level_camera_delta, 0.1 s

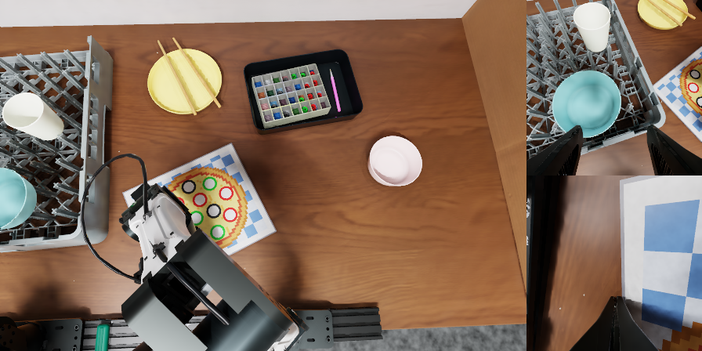R -131 686 -26, 5 88 -47, -37 46 81, 0. L -449 438 41, 15 71 69, 98 -1 -21, 49. Camera 699, 2 96 27, 100 -2 0

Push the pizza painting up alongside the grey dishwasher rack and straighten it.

R474499525502510502500 L500500500500500500501
